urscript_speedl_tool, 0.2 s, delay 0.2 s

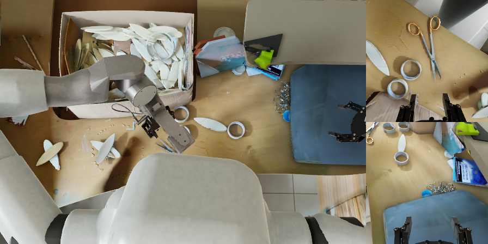R 416 869 227, -61 71 36, 34 -18 92, 69. L -58 910 216, 14 98 -16, -77 0 -64, 45. Camera 1021, 0 97 25, 100 0 0

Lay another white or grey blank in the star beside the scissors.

speedl(in_tool([0.000, 0.000, 0.000, 0.00, 0.00, 0.00]), a=5) # right
rq_move(0) # right
speedl(in_tool([-0.022, 0.051, 0.015, -0.06, 0.01, 0.31]), a=5) # left
rq_move(86) # left
